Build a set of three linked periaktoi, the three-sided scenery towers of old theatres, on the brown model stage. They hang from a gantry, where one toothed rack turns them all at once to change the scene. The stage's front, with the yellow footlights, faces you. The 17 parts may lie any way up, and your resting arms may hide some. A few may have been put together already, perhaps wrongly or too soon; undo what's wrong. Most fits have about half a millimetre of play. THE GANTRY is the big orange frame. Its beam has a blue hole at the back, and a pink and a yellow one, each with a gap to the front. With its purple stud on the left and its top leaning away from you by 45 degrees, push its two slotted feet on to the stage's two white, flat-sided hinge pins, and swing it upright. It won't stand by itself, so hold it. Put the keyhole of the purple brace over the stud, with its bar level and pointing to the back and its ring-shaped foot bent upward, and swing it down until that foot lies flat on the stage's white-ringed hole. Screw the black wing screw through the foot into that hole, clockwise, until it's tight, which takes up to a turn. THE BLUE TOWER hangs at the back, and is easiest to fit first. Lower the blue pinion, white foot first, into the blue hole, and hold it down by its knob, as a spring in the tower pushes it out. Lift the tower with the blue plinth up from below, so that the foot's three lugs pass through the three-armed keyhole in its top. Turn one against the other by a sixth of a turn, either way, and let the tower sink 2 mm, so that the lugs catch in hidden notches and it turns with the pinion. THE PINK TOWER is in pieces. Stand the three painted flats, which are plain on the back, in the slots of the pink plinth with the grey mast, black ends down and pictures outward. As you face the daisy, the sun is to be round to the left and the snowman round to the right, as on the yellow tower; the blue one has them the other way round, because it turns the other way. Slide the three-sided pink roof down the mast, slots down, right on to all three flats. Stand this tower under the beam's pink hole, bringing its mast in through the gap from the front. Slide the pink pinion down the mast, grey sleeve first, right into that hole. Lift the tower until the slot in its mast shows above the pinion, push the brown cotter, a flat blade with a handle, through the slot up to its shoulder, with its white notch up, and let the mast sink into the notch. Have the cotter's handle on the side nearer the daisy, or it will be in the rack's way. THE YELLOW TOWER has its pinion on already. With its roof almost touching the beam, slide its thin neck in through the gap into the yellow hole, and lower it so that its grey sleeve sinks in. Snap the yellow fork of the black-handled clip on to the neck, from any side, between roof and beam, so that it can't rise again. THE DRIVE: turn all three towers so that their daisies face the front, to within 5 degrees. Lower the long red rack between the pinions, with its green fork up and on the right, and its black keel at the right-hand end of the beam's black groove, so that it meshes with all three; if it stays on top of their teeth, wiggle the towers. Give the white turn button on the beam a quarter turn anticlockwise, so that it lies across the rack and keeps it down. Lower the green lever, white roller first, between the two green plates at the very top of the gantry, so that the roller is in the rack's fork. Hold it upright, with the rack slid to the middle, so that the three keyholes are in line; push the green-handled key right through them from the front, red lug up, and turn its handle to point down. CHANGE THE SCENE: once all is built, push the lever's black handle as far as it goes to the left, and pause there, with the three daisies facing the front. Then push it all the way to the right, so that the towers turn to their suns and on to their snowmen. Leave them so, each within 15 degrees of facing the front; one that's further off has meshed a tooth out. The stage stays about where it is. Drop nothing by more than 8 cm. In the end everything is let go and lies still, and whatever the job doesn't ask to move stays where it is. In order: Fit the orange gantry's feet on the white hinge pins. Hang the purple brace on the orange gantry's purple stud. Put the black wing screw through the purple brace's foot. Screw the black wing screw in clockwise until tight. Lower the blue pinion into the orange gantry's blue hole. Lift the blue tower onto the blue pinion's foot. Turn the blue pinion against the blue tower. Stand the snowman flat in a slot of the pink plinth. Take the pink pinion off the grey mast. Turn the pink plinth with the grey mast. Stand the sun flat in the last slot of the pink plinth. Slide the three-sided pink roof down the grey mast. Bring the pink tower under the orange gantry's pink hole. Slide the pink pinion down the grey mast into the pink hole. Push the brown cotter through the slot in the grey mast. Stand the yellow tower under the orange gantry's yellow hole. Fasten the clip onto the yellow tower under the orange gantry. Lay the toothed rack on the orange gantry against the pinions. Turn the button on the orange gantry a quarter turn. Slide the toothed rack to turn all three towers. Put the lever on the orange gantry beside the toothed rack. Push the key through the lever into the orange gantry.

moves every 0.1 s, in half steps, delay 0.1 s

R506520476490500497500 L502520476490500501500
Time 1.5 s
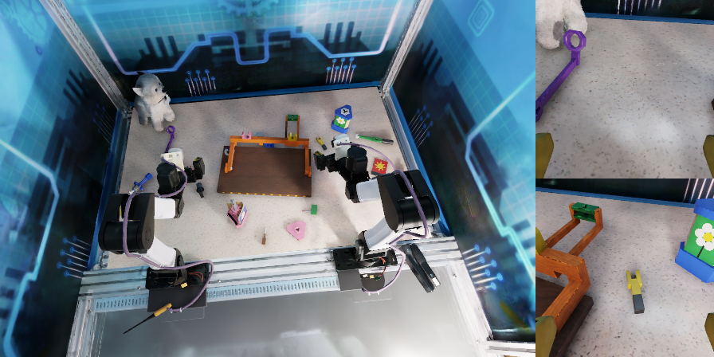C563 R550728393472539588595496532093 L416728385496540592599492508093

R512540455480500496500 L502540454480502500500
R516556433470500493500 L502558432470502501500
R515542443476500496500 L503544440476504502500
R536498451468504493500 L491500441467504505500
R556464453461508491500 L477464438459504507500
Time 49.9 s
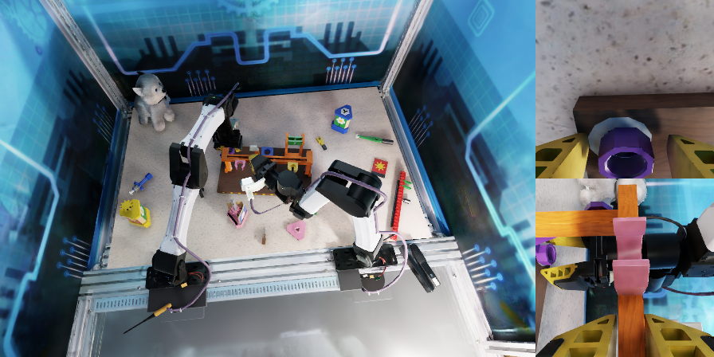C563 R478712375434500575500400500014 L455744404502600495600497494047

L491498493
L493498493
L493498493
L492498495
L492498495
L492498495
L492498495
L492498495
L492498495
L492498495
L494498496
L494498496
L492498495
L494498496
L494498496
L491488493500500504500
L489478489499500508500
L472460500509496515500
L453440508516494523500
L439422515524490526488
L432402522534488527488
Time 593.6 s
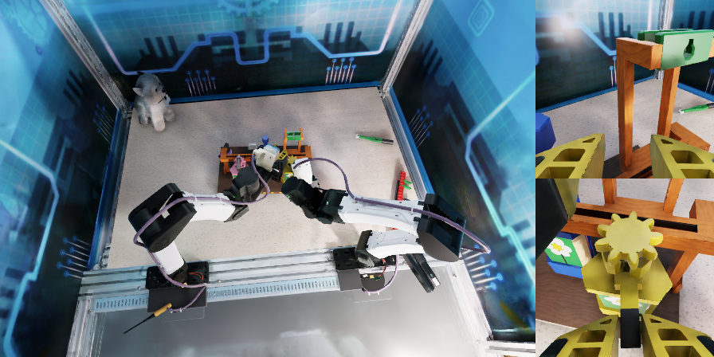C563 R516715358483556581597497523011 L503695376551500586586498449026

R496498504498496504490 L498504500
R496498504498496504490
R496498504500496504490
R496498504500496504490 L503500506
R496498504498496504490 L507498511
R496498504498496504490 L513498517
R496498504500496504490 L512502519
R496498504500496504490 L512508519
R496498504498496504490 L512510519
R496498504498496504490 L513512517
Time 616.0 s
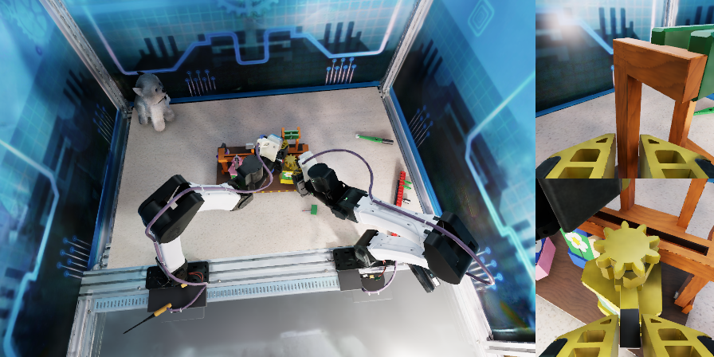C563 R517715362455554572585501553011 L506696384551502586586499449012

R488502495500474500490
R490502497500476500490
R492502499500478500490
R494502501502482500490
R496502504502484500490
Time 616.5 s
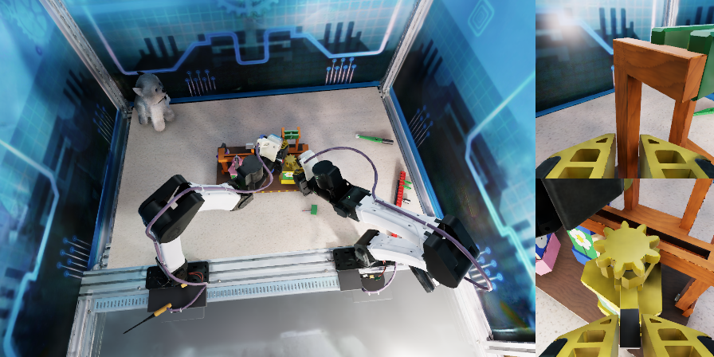C563 R518715362451554568582501558011 L506696385551502586586499449012

R496502502502486500490
R494502501500486500490
R494502501500488500490
R494502501500490500490
R494502501502490500490
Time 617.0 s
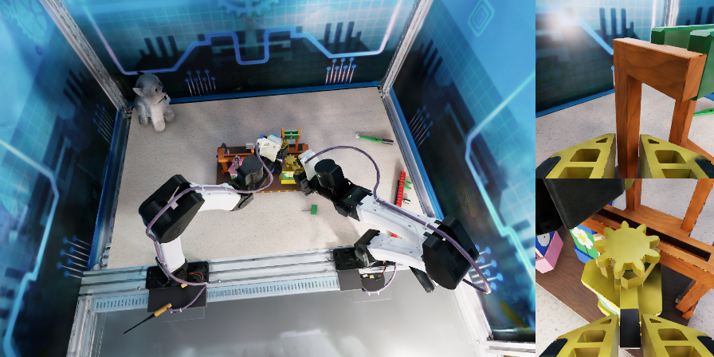C563 R518715362449554567580501560011 L506696385551502586586498449012

R494502499502492500490
R494502499500494500490
R494500499
R492500499
R492500499
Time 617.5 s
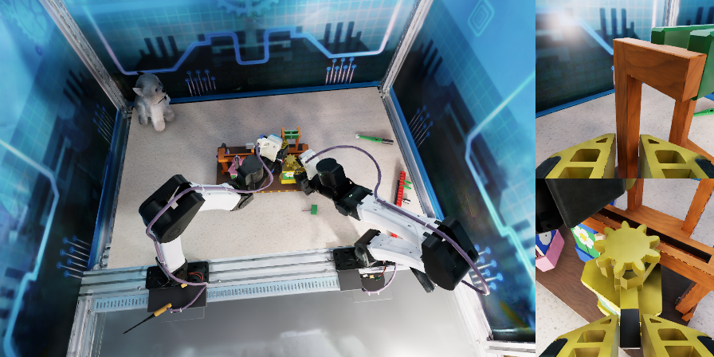C563 R518715363448554566579501562011 L506696385550502586586498450012

R494500499
R494500499
R494500499
R494500499
R494500499
R494500497
R496500498
R496500498
R496500498
R496500498500498500514
R498500498500498500514
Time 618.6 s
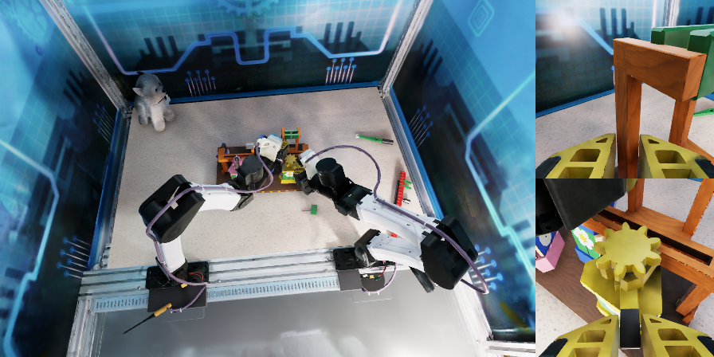C563 R518715363447553566579501562011 L506696385550502586586498450012

R498500498500498500512
hold
hold
hold
R511504483494498497500
R522508472491500493500
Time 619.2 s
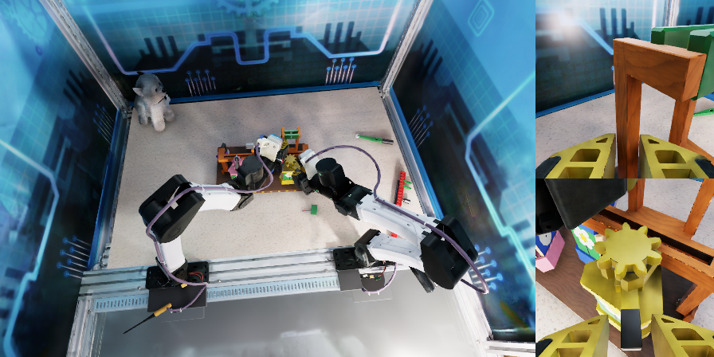C563 R518715363447554566578501562024 L506696385550502586586498450012

R525508470489500493500
R525494470494500497500
R522484472498500500500
R520472472500500502500
R520468474502500502500
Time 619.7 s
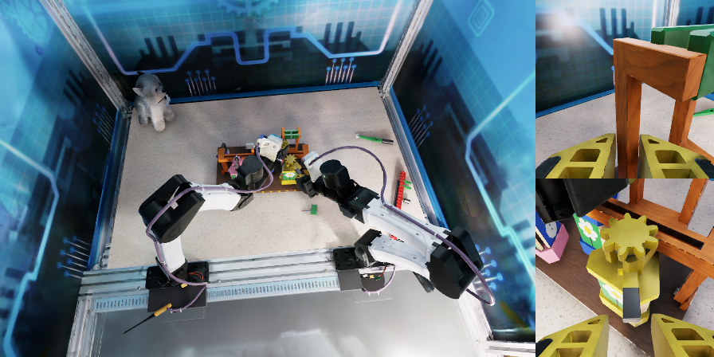C563 R521713359447554565578501563024 L506696385550502586586498450012

R516482479
R511492485
R507502489
R505502490
R505500492
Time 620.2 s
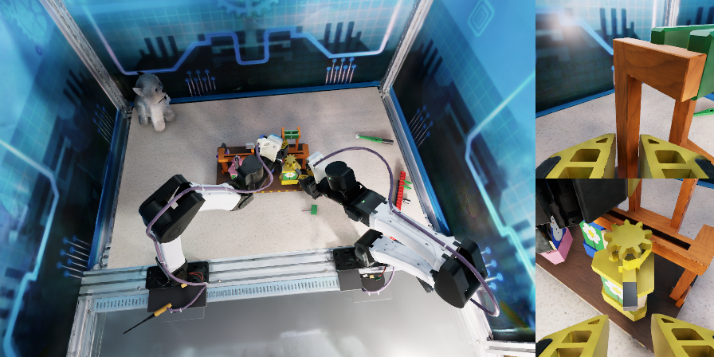C563 R522710357447553566578501563024 L506696385550502586586498450012

R503498494
R502496496
R502496496
hold
hold
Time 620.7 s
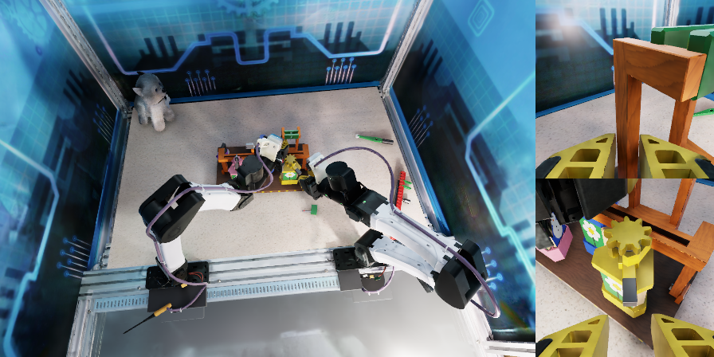C563 R523710356447554565578501563024 L506696385550502586586498450012

hold
hold
L500498500500500500515
L500500500500500500515
L500498500500500502513
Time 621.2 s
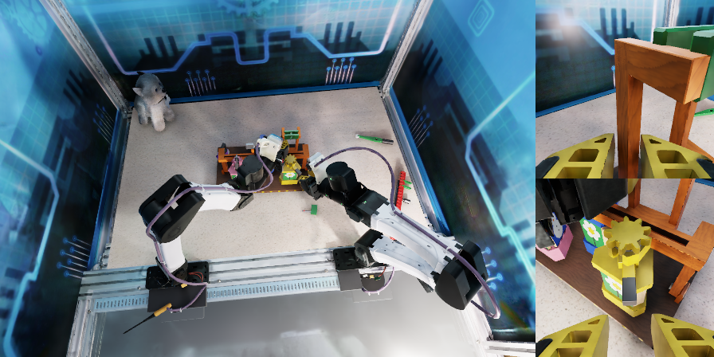C563 R523710356447554565578501563024 L506696385550502586586498450019

hold
hold
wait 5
L491498491
L483496483500502500500
L478496474
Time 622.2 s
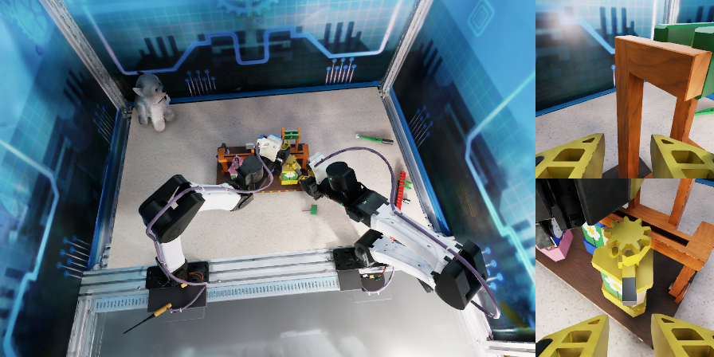C563 R523710356447554565578501563024 L506697384550503586586498450026

L482492470
L488490471
L494490477500502498500
L496488478
L496486480
